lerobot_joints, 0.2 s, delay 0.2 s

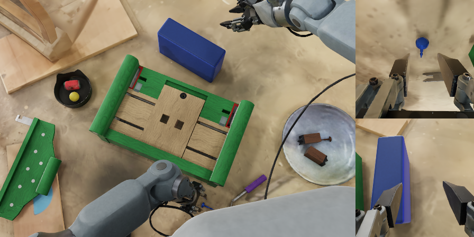R joints 3 44 -65 65 66 -16 -22, 654 -204 251, 47 48 -74, 71 -71 -1, 52. L joints 50 -62 40 -91 -146 -16 -57, 144 -32 40, -23 -34 -91, 83 -56 0, 34. Camera 109 56 1221, 26 -5 -96, -20 -98 0
{"right_j1.pos": 3.5, "right_j2.pos": 44.2, "right_j3.pos": -65.0, "right_j4.pos": 65.0, "right_j5.pos": 66.1, "right_j6.pos": -16.4, "right_j7.pos": -22.5, "right_grip.pos": 51, "left_j1.pos": 50.1, "left_j2.pos": -61.7, "left_j3.pos": 40.2, "left_j4.pos": -91.0, "left_j5.pos": -146.3, "left_j6.pos": -16.4, "left_j7.pos": -57.0, "left_grip.pos": 34}

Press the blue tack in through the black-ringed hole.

{"right_j1.pos": 3.5, "right_j2.pos": 44.2, "right_j3.pos": -65.0, "right_j4.pos": 65.0, "right_j5.pos": 66.1, "right_j6.pos": -16.4, "right_j7.pos": -22.5, "right_grip.pos": 51, "left_j1.pos": 51.5, "left_j2.pos": -63.9, "left_j3.pos": 38.6, "left_j4.pos": -86.2, "left_j5.pos": -144.2, "left_j6.pos": -13.3, "left_j7.pos": -56.4, "left_grip.pos": 34}
